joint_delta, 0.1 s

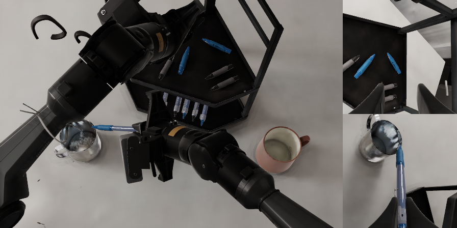R joints 51 93 -67 22 23 -85, 285 63 192, 37 61 -70, 77 22 59, 9. L joints -40 104 -114 10 60 -80, 416 9 334, 63 -29 -72, 40 -67 62, 36. Camera 3 -32 980, 38 5 -92, 12 -99 0

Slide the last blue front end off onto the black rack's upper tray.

R499453589598372506491 L467477560547503467501
